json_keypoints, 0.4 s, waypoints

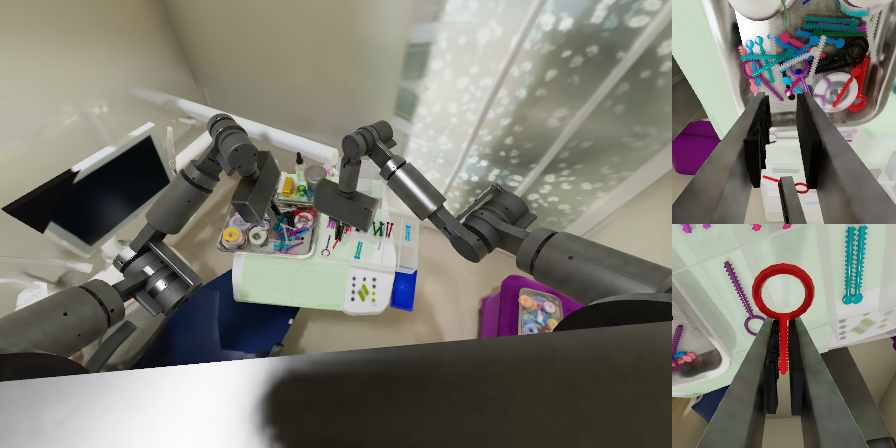R 485 -44 76, -19 12 -97, -54 -84 0, 6. L 530 132 140, -4 -16 -99, 96 -28 0, 15. Base. Head -5 58. Camera 64 -6 819, 53 -4 -85, -8 -100 -1
{"right": {"points": [507.8, -58.8, 193.0, 492.0, -33.4, 76.1, 478.2, -55.0, 76.1]}, "left": {"points": [535.7, 151.5, 258.0, 547.3, 126.9, 139.8, 513.5, 136.6, 139.7]}, "base": [0.0, 0.0, 0.000], "head": [-0.087, 1.012]}

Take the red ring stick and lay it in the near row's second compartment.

{"right": {"points": [506.2, -61.6, 182.9, 486.2, -39.7, 66.0, 476.8, -61.8, 65.9]}, "left": {"points": [535.7, 151.5, 258.0, 546.8, 127.1, 139.8, 514.0, 136.5, 139.7]}, "head": [-0.084, 1.009]}
